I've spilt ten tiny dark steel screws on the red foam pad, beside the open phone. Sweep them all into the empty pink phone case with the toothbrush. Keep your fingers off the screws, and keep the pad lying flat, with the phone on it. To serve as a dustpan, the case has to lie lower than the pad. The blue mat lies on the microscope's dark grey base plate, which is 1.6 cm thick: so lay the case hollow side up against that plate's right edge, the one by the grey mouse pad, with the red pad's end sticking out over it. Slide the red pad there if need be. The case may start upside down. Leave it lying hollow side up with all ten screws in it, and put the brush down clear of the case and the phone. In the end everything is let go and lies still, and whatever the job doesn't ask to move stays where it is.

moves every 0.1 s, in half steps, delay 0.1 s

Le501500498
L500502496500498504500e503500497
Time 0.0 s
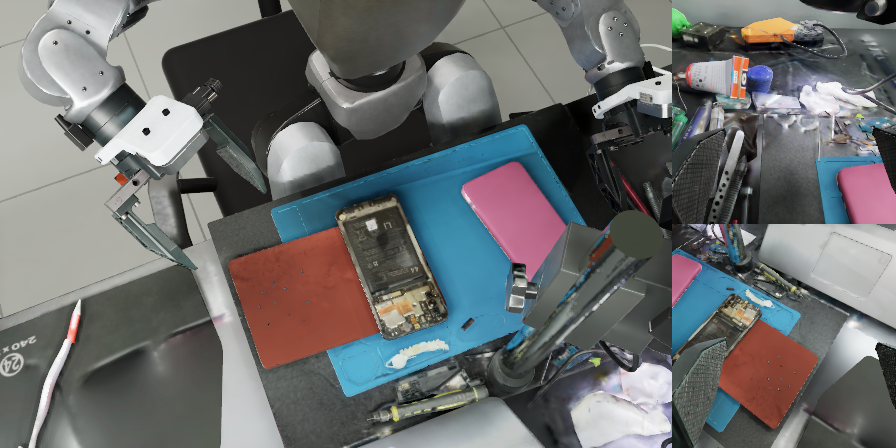C563 R478640320566559453439504421083e446632378 L582666339529533410406495467082e548655420

L500506491500496509500e508502492
L498512484500494515500e512504488
L497518481500494520500e514504484
L495522478503492523500e517504481
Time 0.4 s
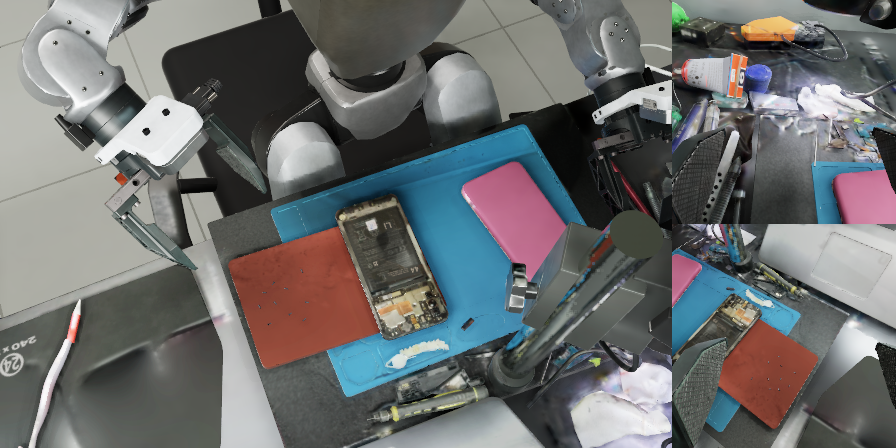C563 R478640320566559453439504421083e446632378 L582667336530534411407488465082e549655418

L491528476506492527500e521504478
L487532475510492531500e522504475
L480536476514492533500e524502471
L476540476518494534500e525500469
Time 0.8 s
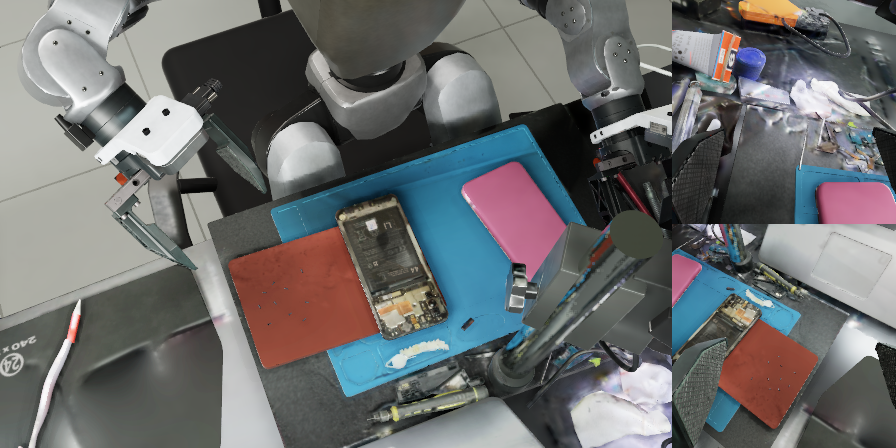C563 R478640320566559453439504421083e446632378 L580671331529543414413475458082e553656414

L470544480520496533500e527500468
L466544483526498531500e528498467
L460542487529500528500e527496464
L458538490532504527500e528494462
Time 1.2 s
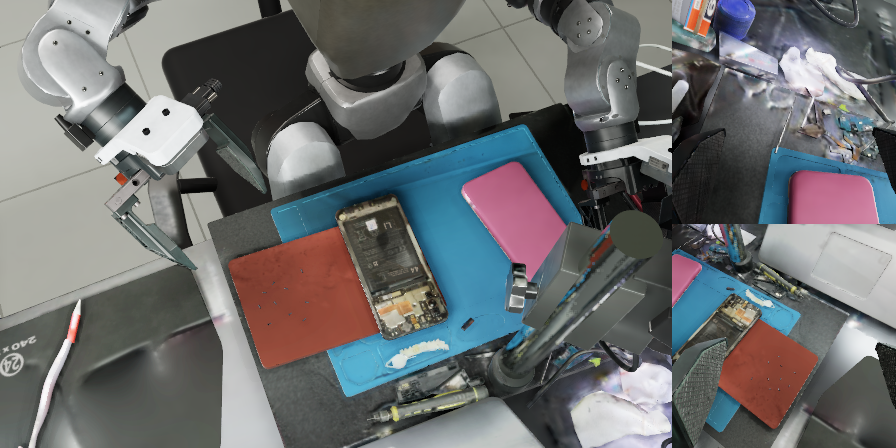C563 R478640320566559453439504421083e446632378 L575678328523558422419467452082e558656408

L458534497533506524500e528492462
L460530502535510520500e528490462
L460524506535512515500e525488463
L463518510534514513500e524488465
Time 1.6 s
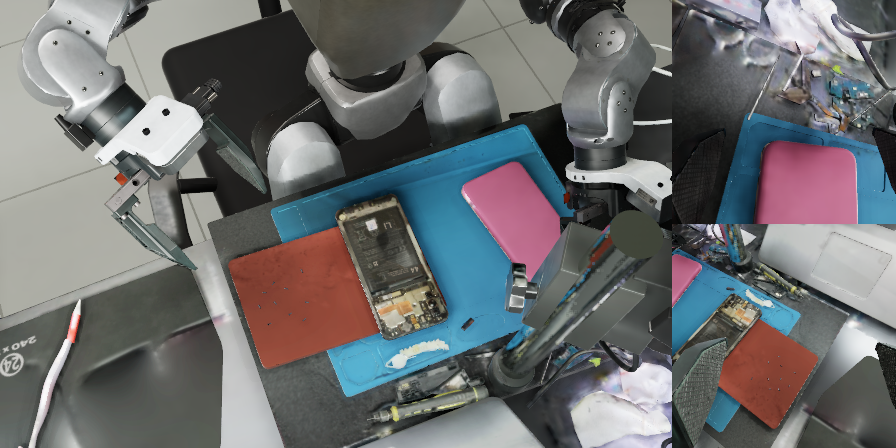C563 R478640320566559453439504421083e446632378 L569683327512575435420468449082e562654401

L467510514533514510500e524486467
L474504515532514508500e521486468
L480500515528514506500e520484470
L485498515524514504500e518486473
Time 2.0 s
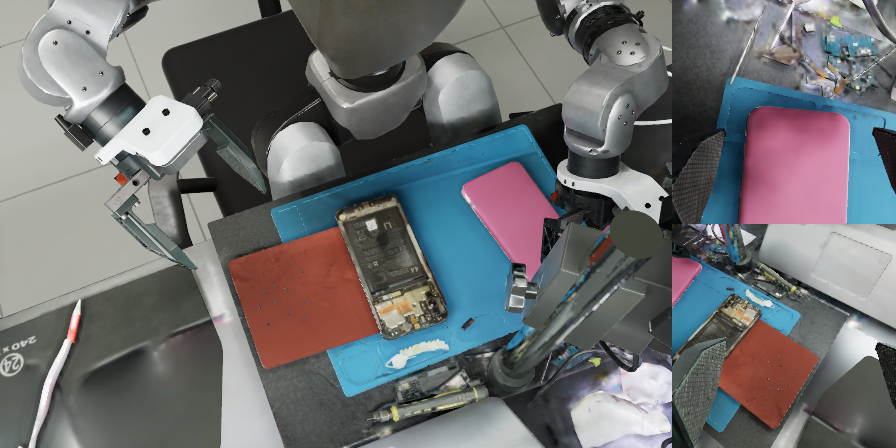C563 R478640320566559453439504421083e446632378 L564684330504586450417475450082e566652396

L490494513520514500500e517486477
L491490509515512500500e513486480
L497490507513510499500e513488482
L498490504509508500500e509490484
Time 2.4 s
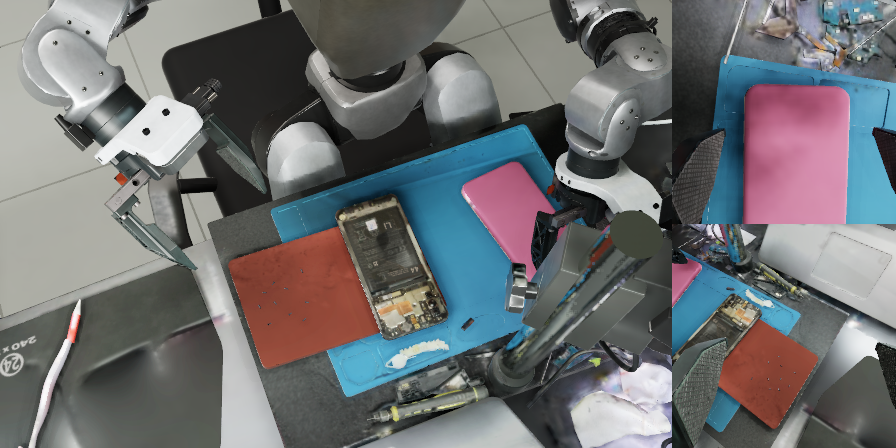C563 R478640320566559453439504421083e446632378 L562684332502591459414481453082e568650392

L502492501504504500500e507492490
L503494499e505496494
L504494495
L505492494
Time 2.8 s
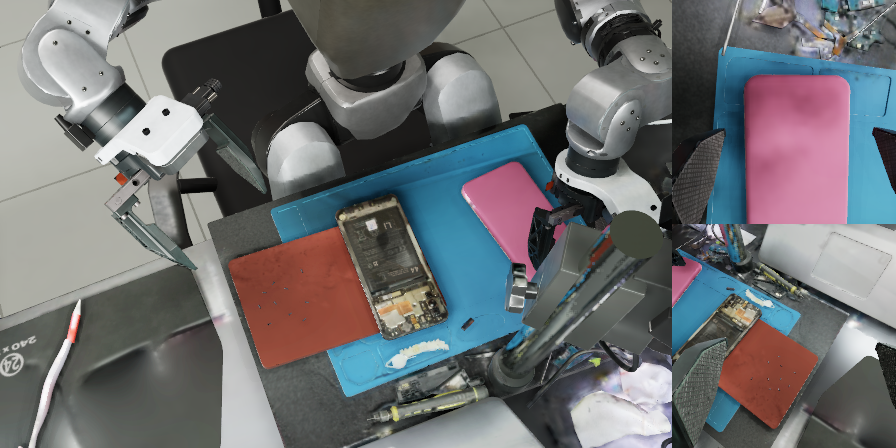C563 R478640320566559453439504421083e446632378 L562684333501592462413482455082e569649391

L505492494
L503494497
L503496497
L503498497
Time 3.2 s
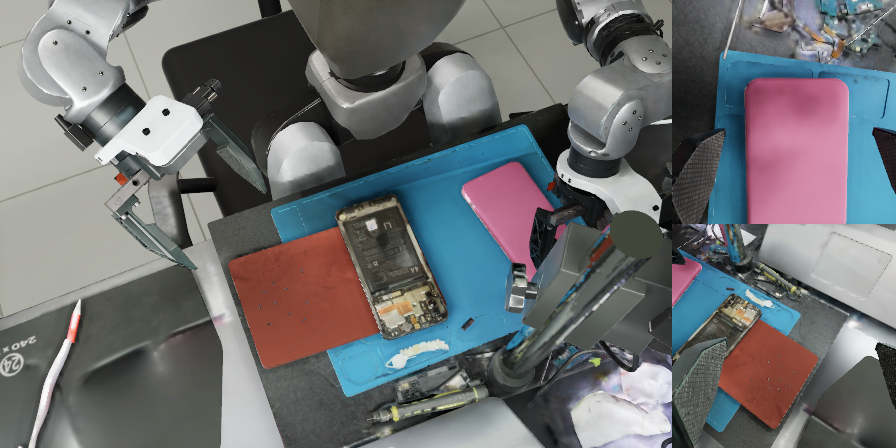C563 R478640320566559453439504421083e446632378 L562683333501592461413482454082e569649391

L501498498
hold
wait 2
L500504500
L501508498500502500500
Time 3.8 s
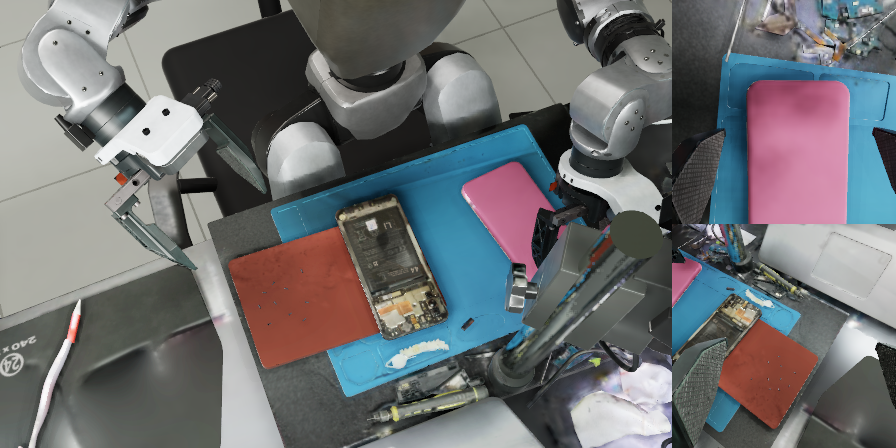C563 R478640320566559453439504421083e446632378 L562683332501592461413481454082e569649391

L501512498
L504516502503504499500
L502516501
L502518501e487506499
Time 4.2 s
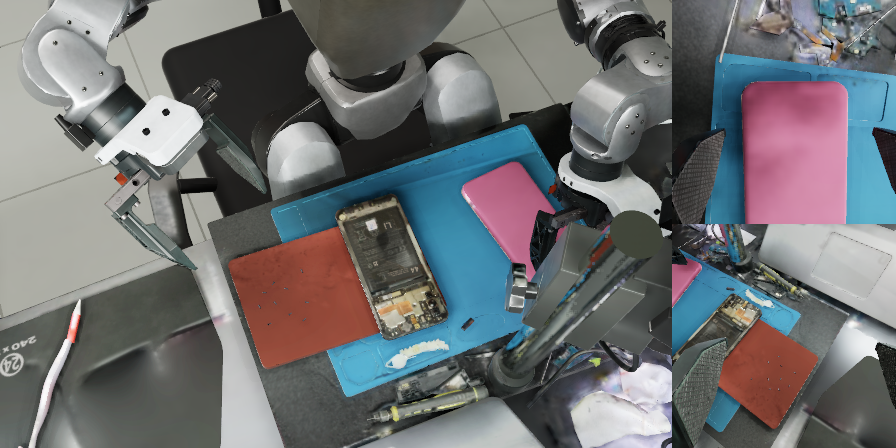C563 R478640320566559453439504421083e446632378 L562684332499592461413480456082e569649391

L502514501e485508500
L504516502
L506520505
L501518503
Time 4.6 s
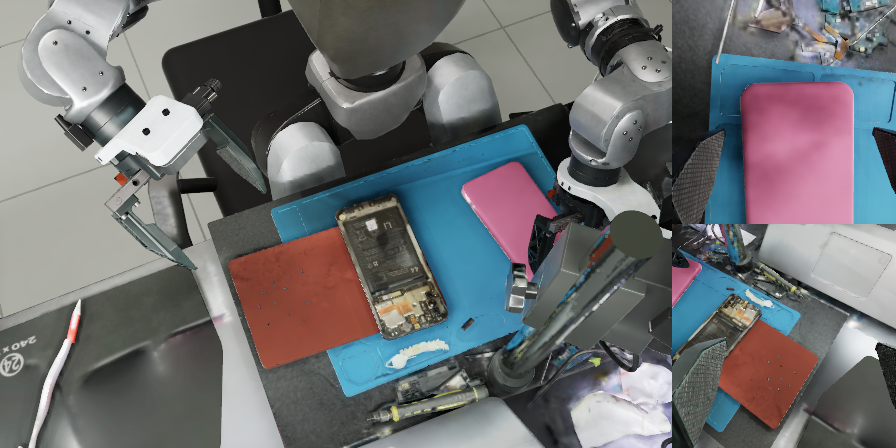C563 R478640320566559453439504421083e446632378 L562686332499592461412480457082e568650391

L501514503
L498512504
L498510504
L498510504
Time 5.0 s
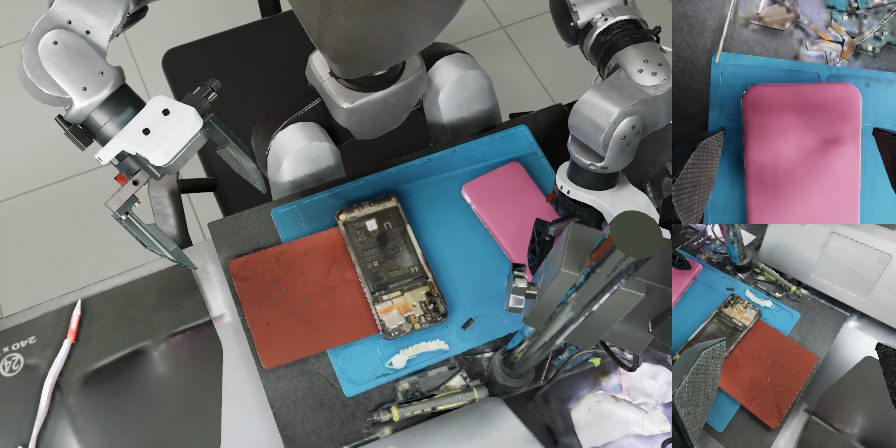C563 R478640320566559453439504421083e446632378 L562688332499592461412480456082e568650391

L498510504
L500512504
L500512504
L501512503
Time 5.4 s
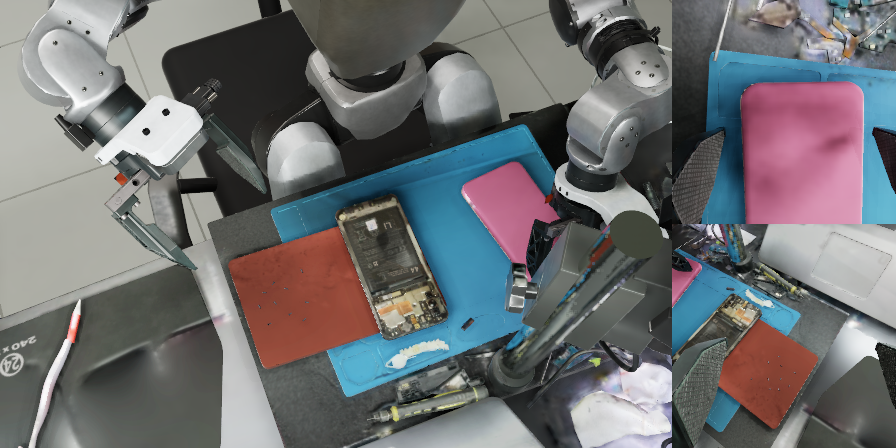C563 R478640320566559453439504421083e446632378 L562689332499592461412480456082e568650391

L501512503
L500500500500500500500
L500500500
hold
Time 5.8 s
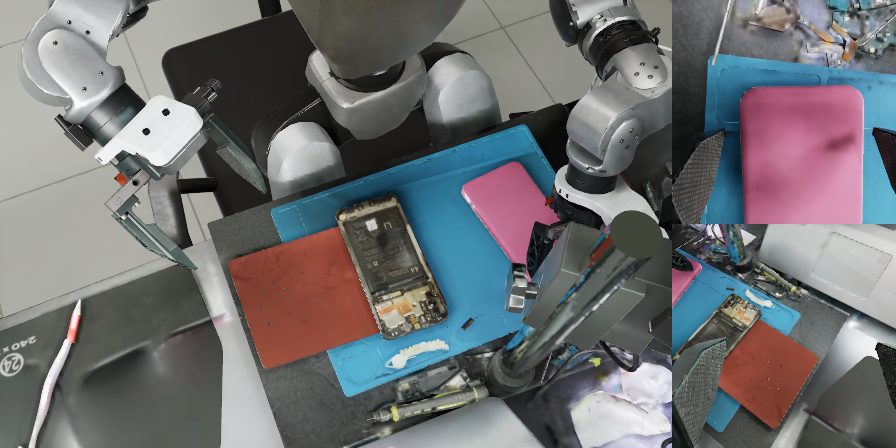C563 R478640320566559453439504421083e446632378 L562689331499592460412480457082e568650391

hold
L499498502
L499496502
L497498503
L492498503501500498500
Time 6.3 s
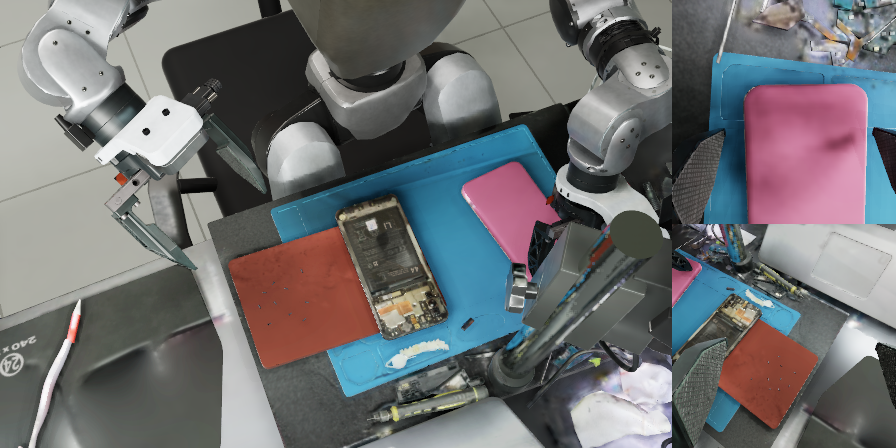C563 R478640320566559453439504421083e446632378 L563689332499592461412481456082e567650391

L489498500
L486500498
L486502498501502498500
L486502498502504495500
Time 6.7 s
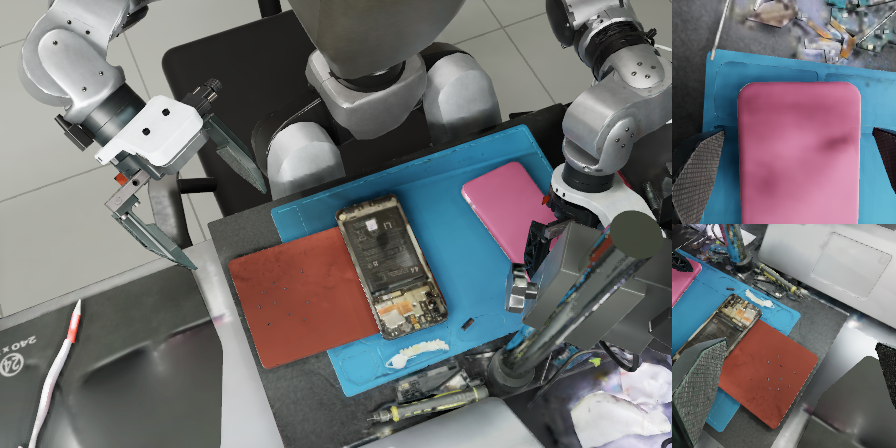C563 R478640320566559453439504421083e446632378 L561688331500592461412481456082e566650391

L490504498504504491500
L495504498505504489500
L496506498505504489500
L496506500505504489500
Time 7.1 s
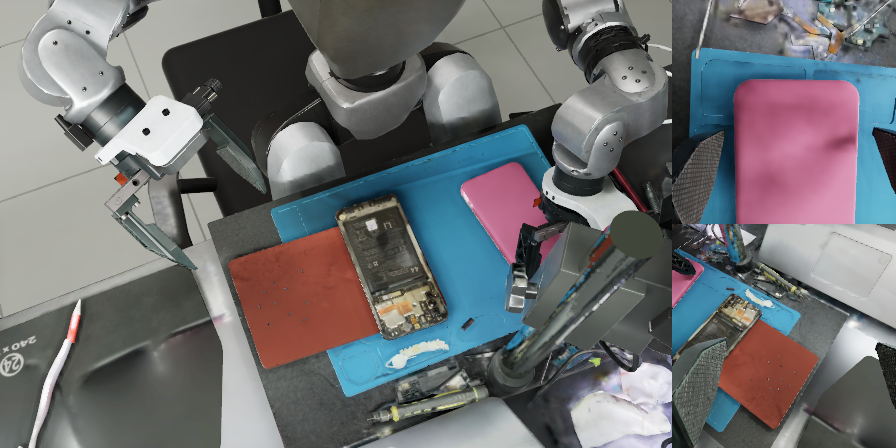C563 R478640320566559453439504421083e446632378 L560688331503593463411486457082e565650389

L496506500505504489500
L496506500504502491500
L496506500505502489500
L498506499505502489500
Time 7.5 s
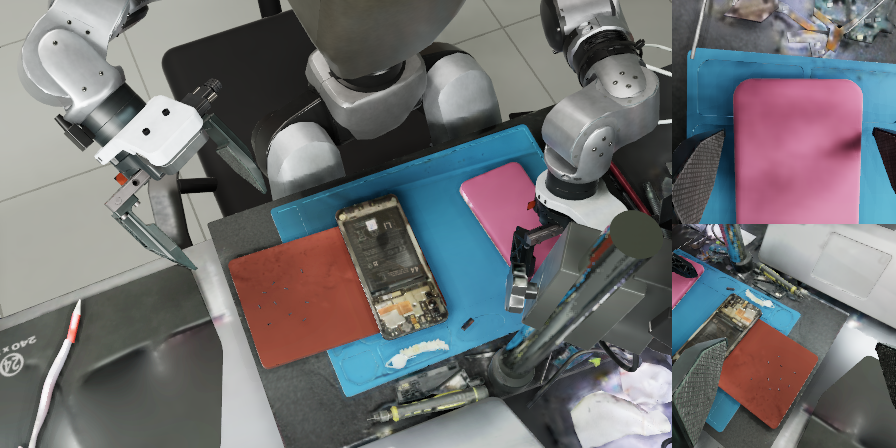C563 R478640320566559453439504421083e446632378 L559689331507593465410491458082e564650388

L498506499506502487500
L500506500506500487500
L500506500505500489500
L502506501504500491500
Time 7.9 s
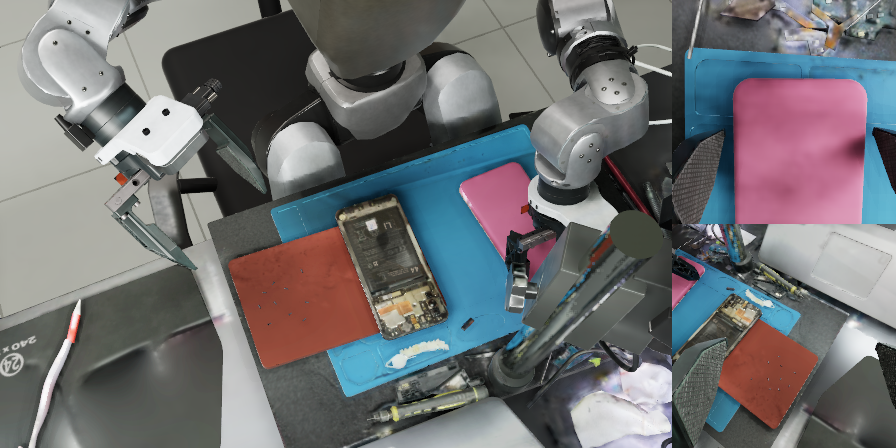C563 R478640320566559453439504421083e446632378 L559690331512594468409497458082e563650387

L500504500503502493500
hold
hold
hold
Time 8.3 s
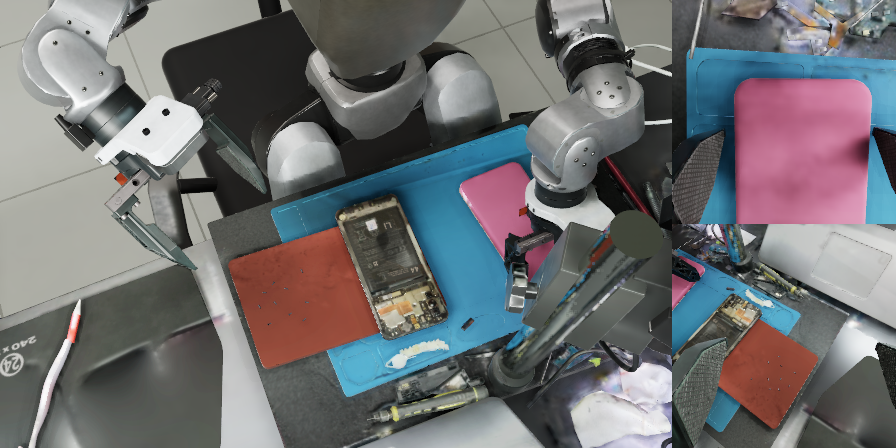C563 R478640320566559453439504421083e446632378 L559690331513594469409499458082e563650386

hold
hold
hold
hold
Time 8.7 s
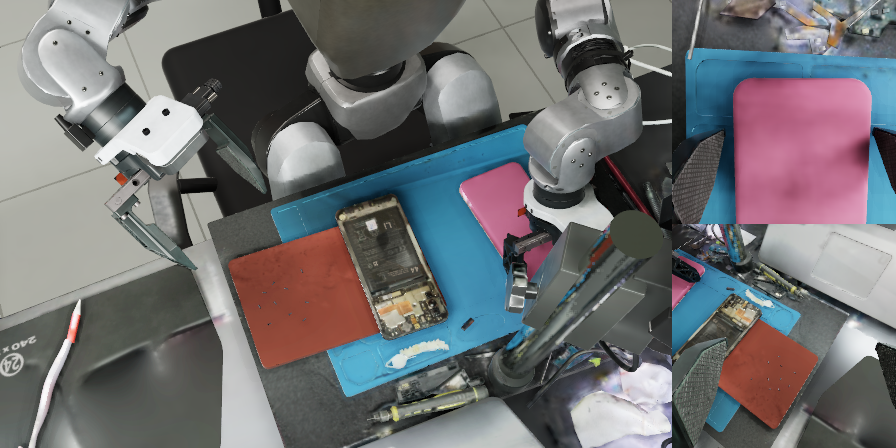C563 R478640320566559453439504421083e446632378 L559690331514594469409500459082e563650386

hold
L500500500500500500493
L500500500500500500493
hold
hold
hold
L500500500500500500506
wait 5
L493472501488510497500
L487444505477522492500
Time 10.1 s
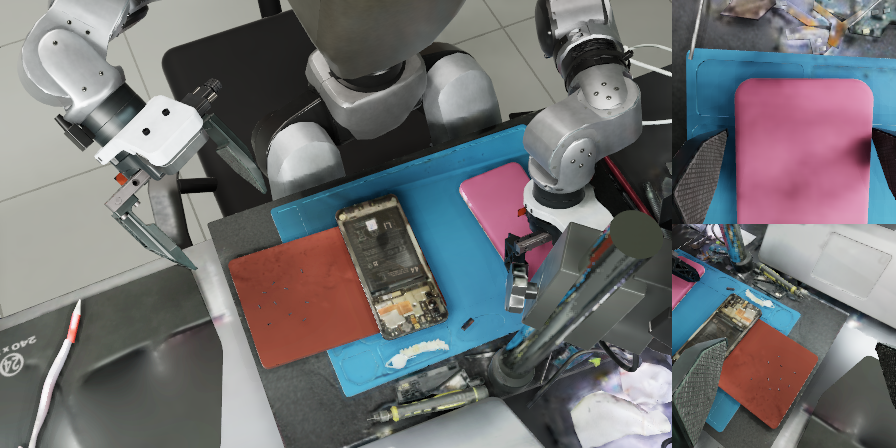C563 R478640320566559453439504421083e446632378 L559690331515593468409501459079e563650388

L478436505467532490500
L475444506466534492500
L473454506466534492500
L476456505466534493500
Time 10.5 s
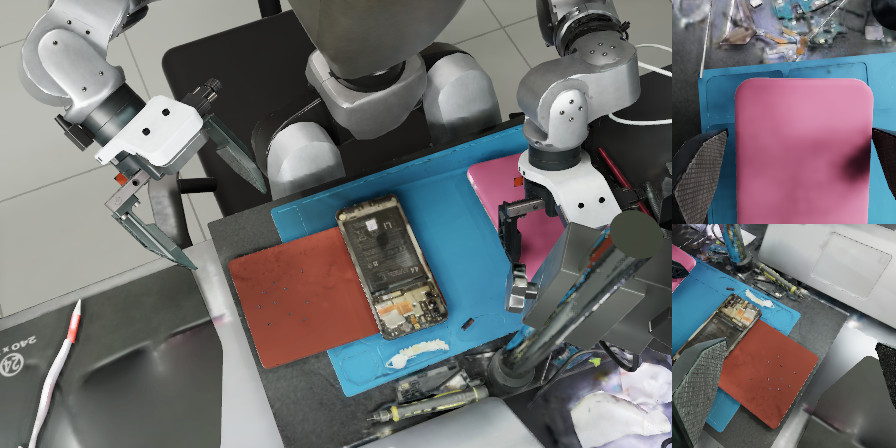C563 R478640320566559453439504421083e446632378 L555680332512585448403500477079e565652393

L478456505466532493500
L477458507465532495500
L475458506464532497500
L478458505463532499500
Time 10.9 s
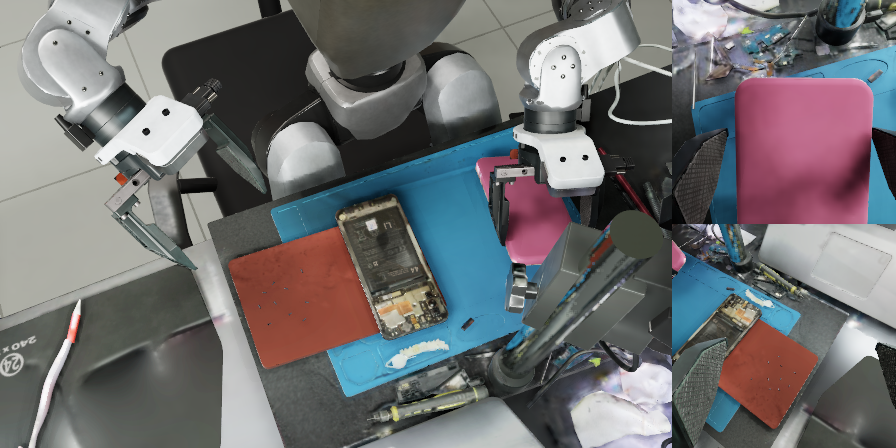C563 R478640320566559453439504421083e446632378 L552674334502572431400500497079e570651401

L476458505463532503500
L476460505463532503500
L474458504463530505500
L477458503462530507500
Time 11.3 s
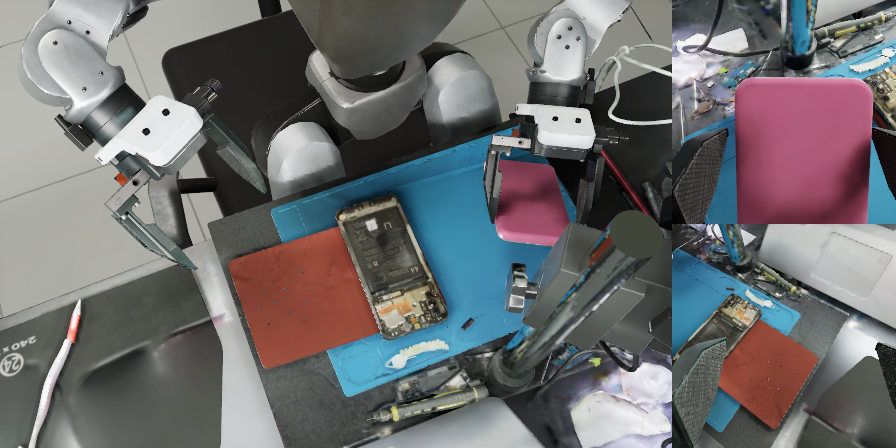C563 R478640320566559453439504421083e446632378 L548668335486558419401500516079e576647410

L477460503463532510500
L479460504463532510500
L481464504464530512500
L482468505464530512500
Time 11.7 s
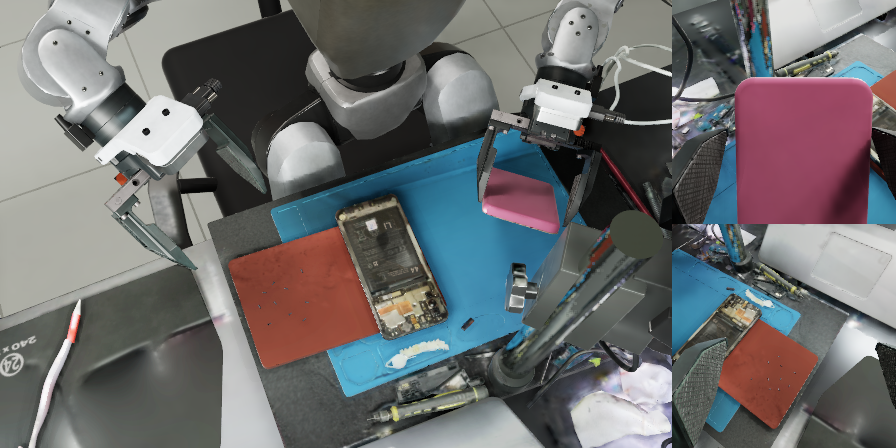C563 R478640320566559453439504421083e446632378 L544662336467538414406497535079e579643417

L484472506466530513500
L485474509466530511500
L484478511469530515500
L484480511470530517500
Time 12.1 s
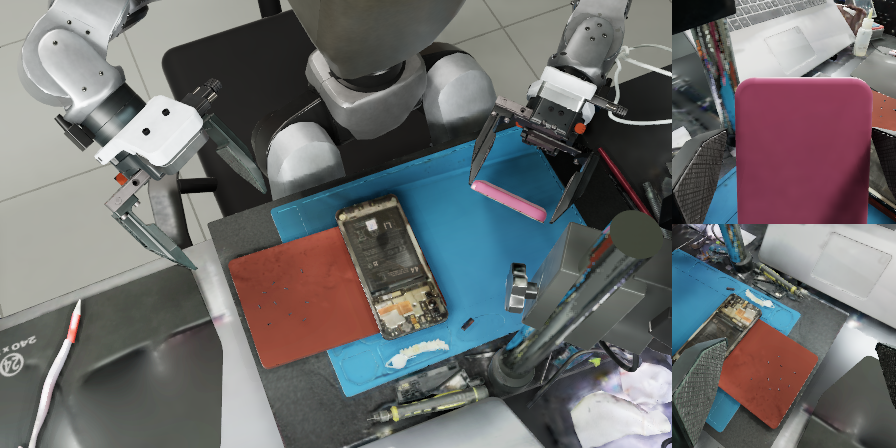C563 R478640320566559453439504421083e446632378 L540657337448517416415498553079e578643420

L484484511472530518500
L486486511472530518500
L485490513473530521500
L487494514475530522500
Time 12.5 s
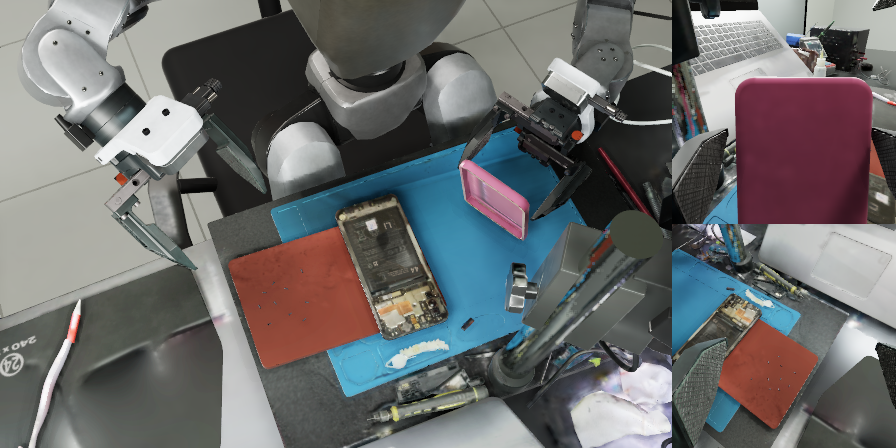C563 R478640320566559453439504421083e446632378 L536655339431496428428499569079e575647416

L490496513478528525500
L490500513480528526500
L490504513482528527500
L492506512483528528500
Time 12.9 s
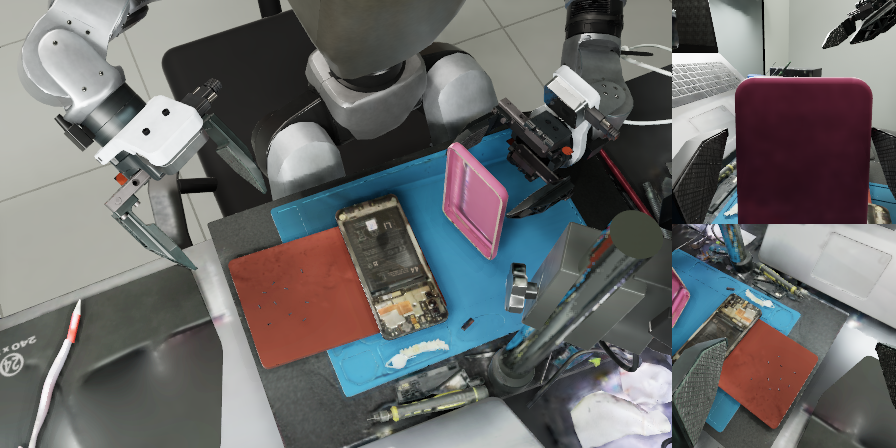C563 R478640320566559453439504421083e446632378 L532653341421475445443499582079e570651409

L516512518492516518500
L538516523499504508500
L551514529
L552512525
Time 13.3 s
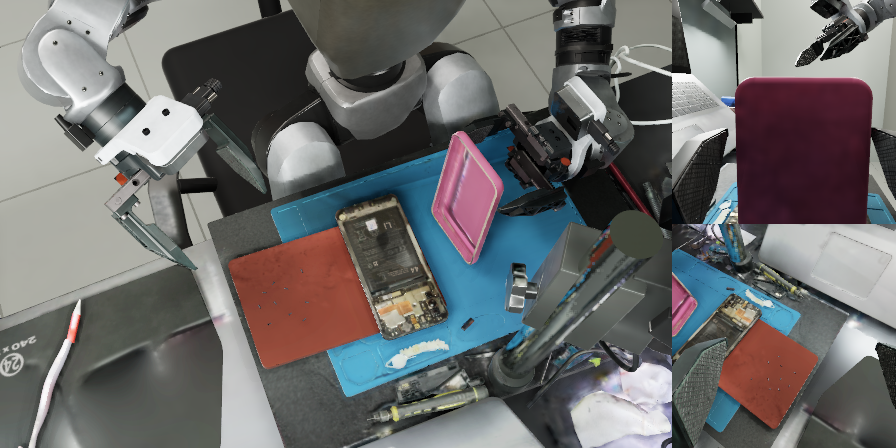C563 R478640320566559453439504421083e446632378 L534654344418466454451500587079e568652405

L554516526504496500500
L556520527506496496500
L558524528509496491500
L558528528511494490500e530480516
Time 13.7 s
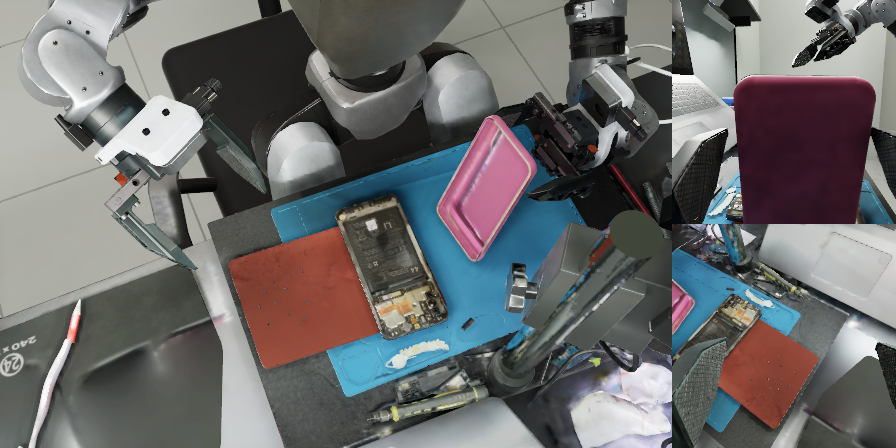C563 R478640320566559453439504421083e446632378 L542656349417467454452500588080e571651407

L556532527513494486500e531480514
L550534526513496486500
L543536526514496484500
L545540527515496481500
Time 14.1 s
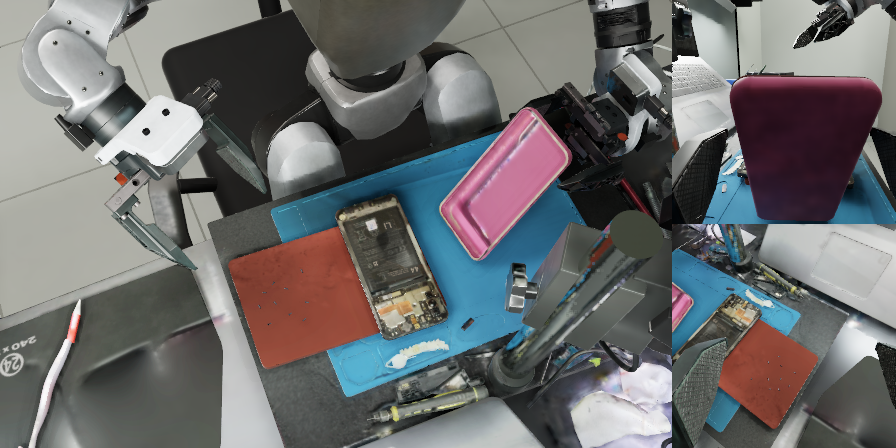C563 R478640320566559453439504421083e446632378 L550660353415477452451500587080e575648409

L543544526518496480500
L541546525518496480500
L537548525518498475500
L535550524518498475500
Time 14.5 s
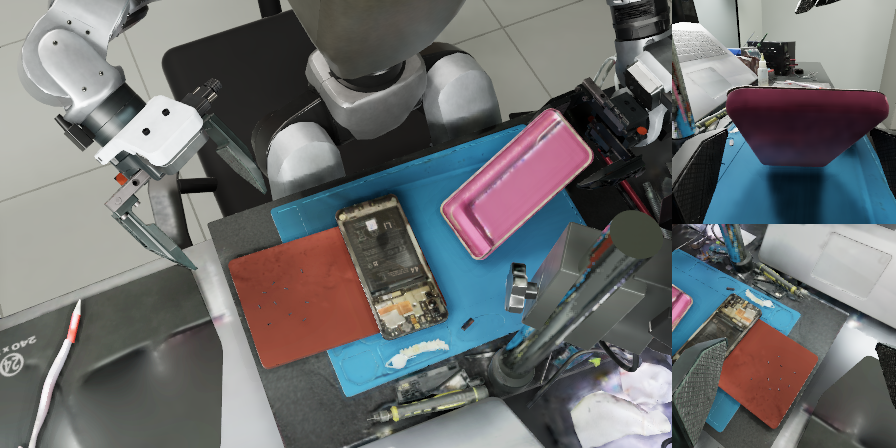C563 R478640320566559453439504421083e446632378 L557667357413493450450499587080e578646409

L532550521518496475500
L532552521518496475500
L531554518518496473500
L529556517520496470500
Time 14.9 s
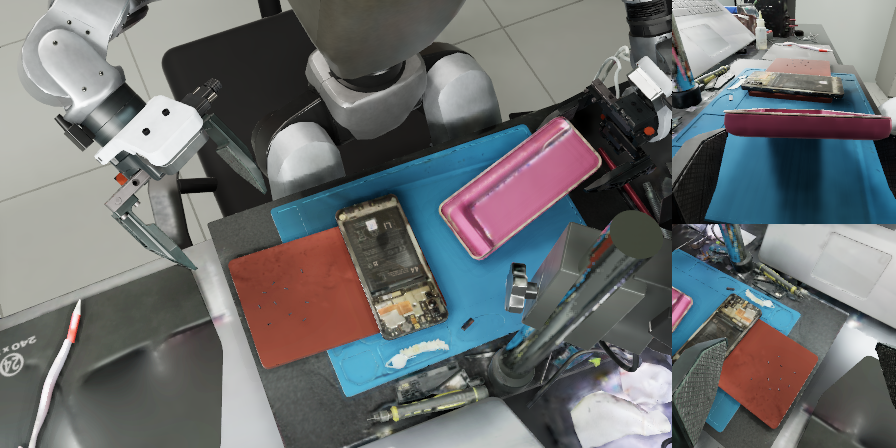C563 R478640320566559453439504421083e446632378 L561675359414509451450499587080e580644407

L526556516521496468500
L521558516521498468500
L518558513522498466500
L518560513522496466500
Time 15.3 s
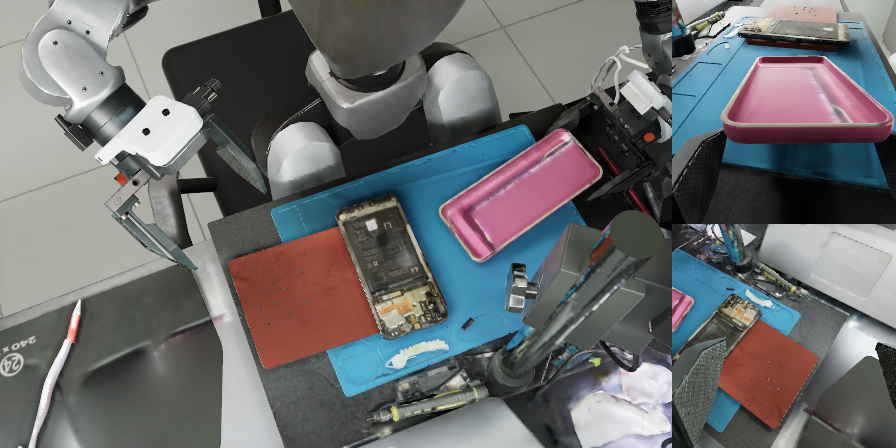C563 R478640320566559453439504421083e446632378 L563684361417530453450499587080e581643407

L512540512515498476500
L509520509509498489500
L508508506504498495514
L508504506
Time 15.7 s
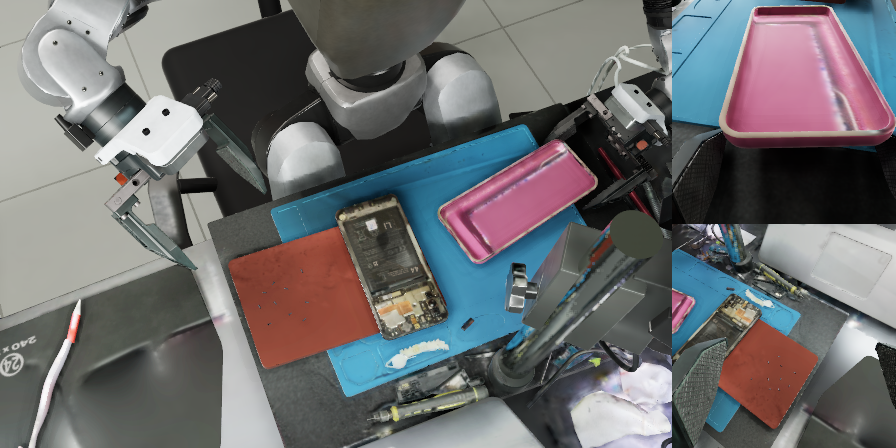C563 R478640320566559453439504421083e446632378 L564689362421541455450498587080e583641407

L511502505
L509502504
L507504503
L507502503
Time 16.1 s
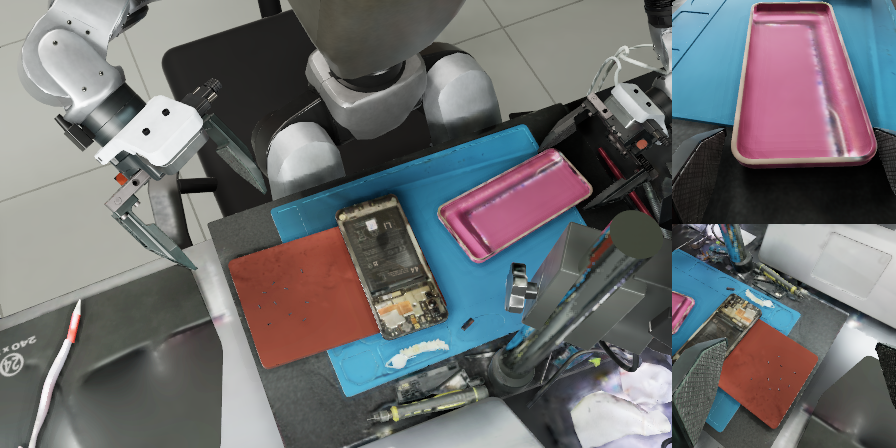C563 R478640320566559453439504421083e446632378 L564689362421542455450498587082e583641408

L505490502
L502478501
L504460502502500496500
L503452503506502492500
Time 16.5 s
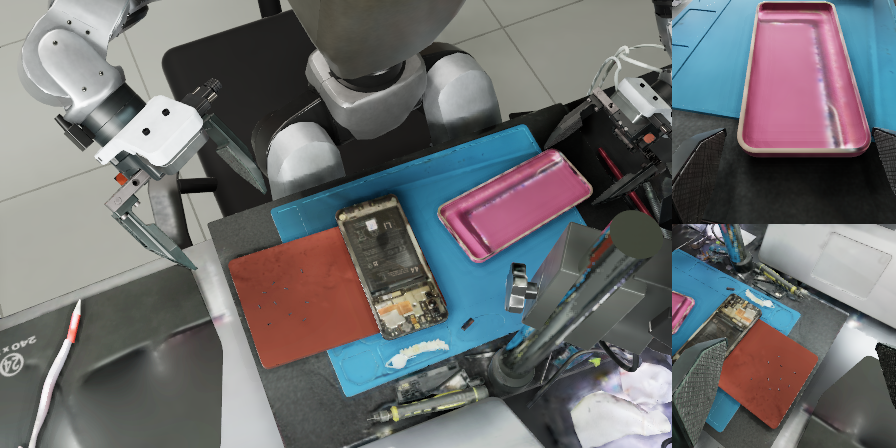C563 R478640320566559453439504421083e446632378 L566686363423544454448499585082e586636411

L509446510512504483500e542412529
L510444513516504479500e535402524
L514444517518502475500
L513446519520500476500
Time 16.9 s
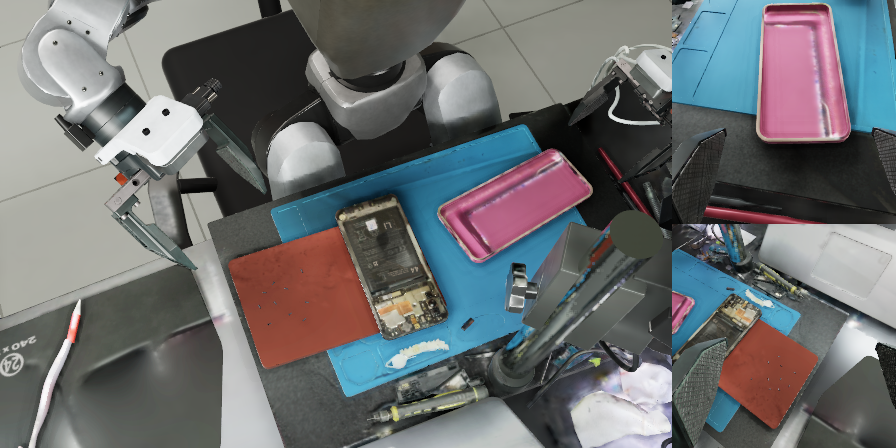C563 R478640320566559453439504421083e446632378 L572676365431560459449499586082e592621416

L511454514516500479500
L509462510513500482500
L503480503506500492500
L501488498
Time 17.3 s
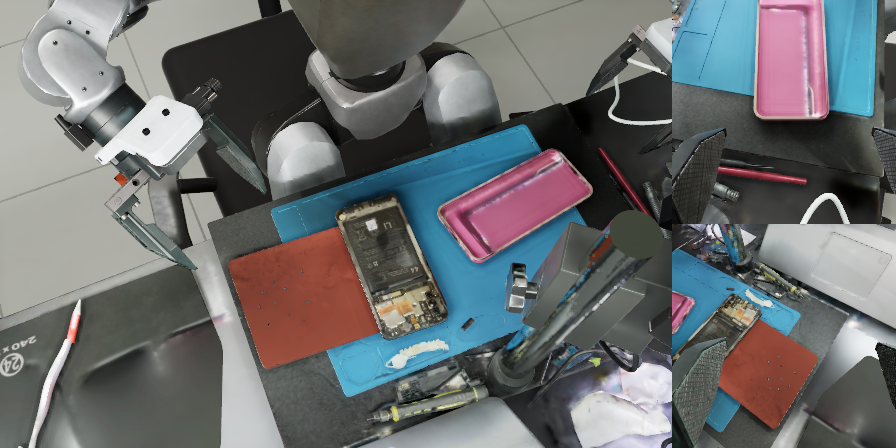C563 R478640320566559453439504421083e446632378 L574670369439571465448497586082e593610419

L501494494
L501494494
L501494492
L501494492
L501496494
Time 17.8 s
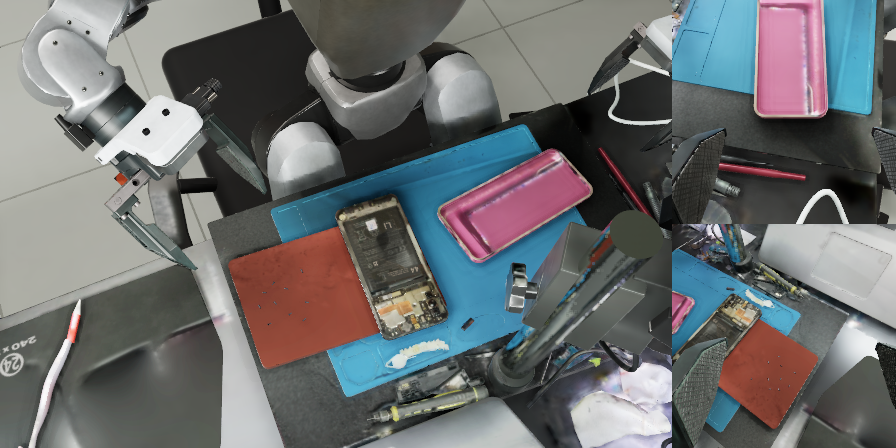C563 R478640320566559453439504421083e446632378 L574670368439571465448498586082e593609419

L500496496
hold
hold
hold
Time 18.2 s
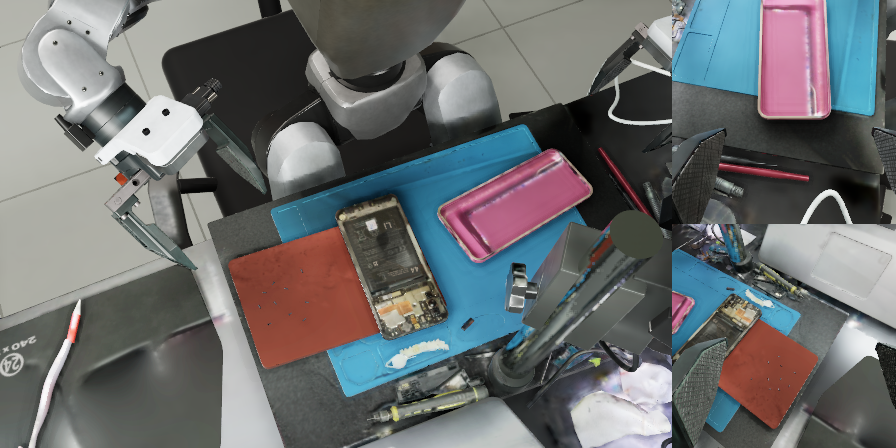C563 R478640320566559453439504421083e446633378 L574669368439571464448498586082e593609419

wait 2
R500502500e500500500
R505506498501498498500e502504496
R512512497503498497500e505508494
R518520493505496494500e508514488
R524528491508496492500e510518487
R531536490510494491500e514520484
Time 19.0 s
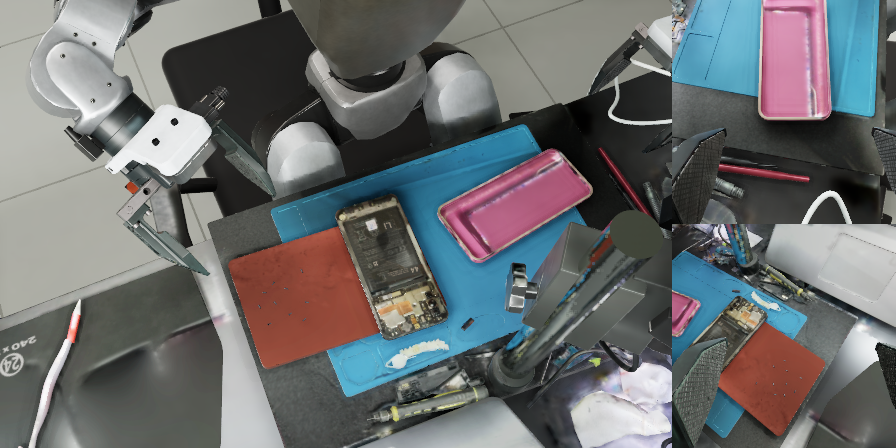C563 R482643320569557456442509419083e447635376 L574669367439571464448498586082e593609419

R541540492510490491500e516522479
R551544494510486491500e520526476
R559548496511484494500e523528473
R569552498511480494500e526528470
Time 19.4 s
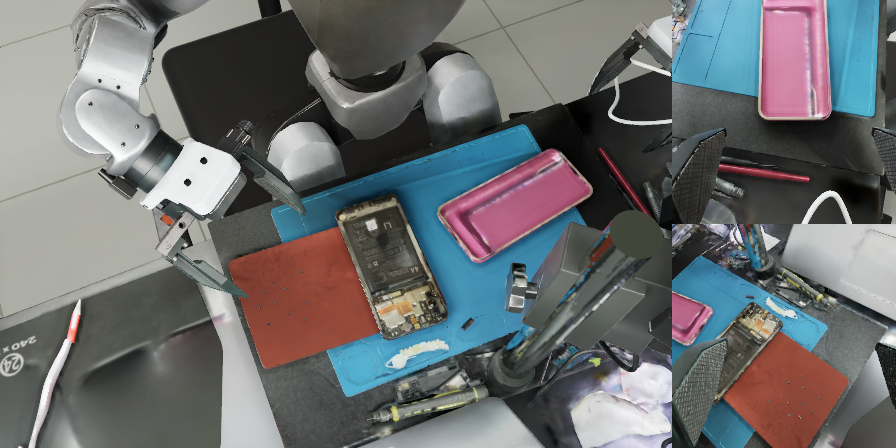C563 R490650318575556465448517416083e450639372 L574669367439571464448498586082e593609419

R579554505512478497500e529526469
R587554510511474496500e532526468
R595550518509470500500e535526465
R599550524508466501500e540524463
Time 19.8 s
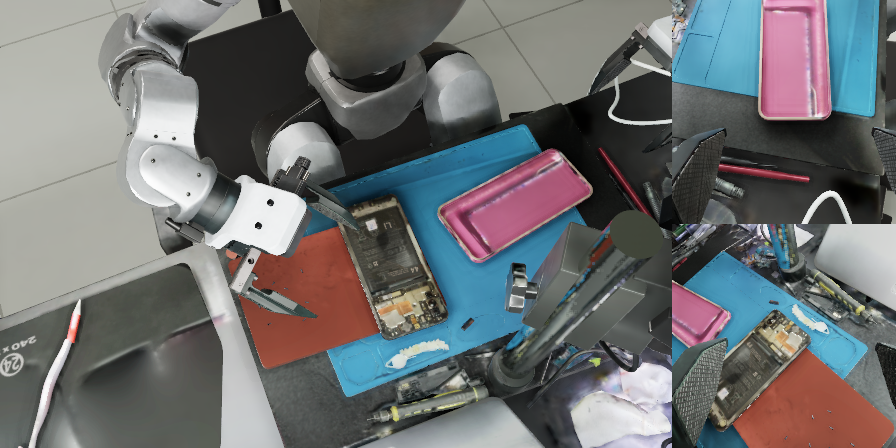C563 R504659319581555480461524411083e456644366 L574669367439571464448498586082e593609419

R604546533505462504500e541522461
R605544540502460505500e542518464
R603540548498458505500e544516465
R598538555494456508500e545514468
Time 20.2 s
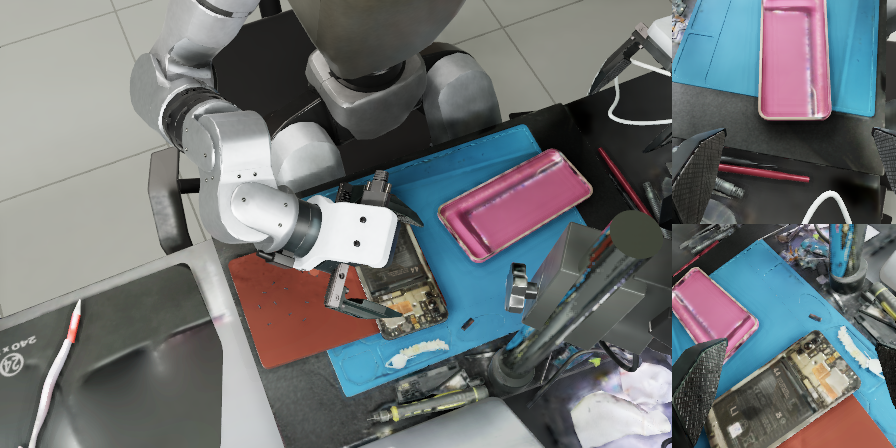C563 R522667324582557499481526405083e463647360 L574669367439571464448498586082e593609419

R594534559490454509500e545510468
R587530561487454510500e545508468
R579528564484454511500e544504469
R570524564483456510500e543502473
